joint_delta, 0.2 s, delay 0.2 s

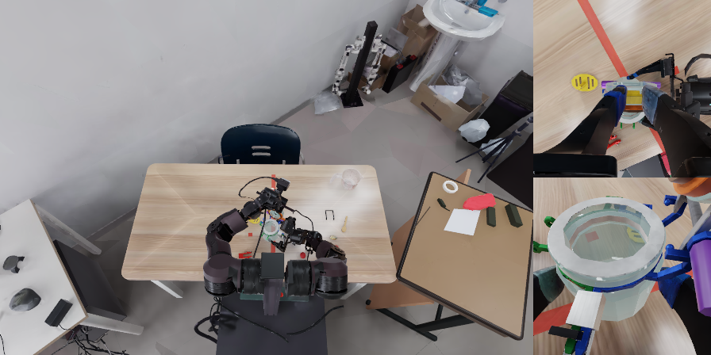R joints 30 16 -67 30 10 30 50, 296 4 45, 31 88 -35, 94 -34 0, 83. L joints -59 -11 58 81 -43 25 82, 355 -17 203, 32 -19 -93, -49 -87 1, 14. Camera -195 22 1337, 51 1 -86, 2 -100 0

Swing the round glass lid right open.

R500500500500500500500459 L433531552398425487481498
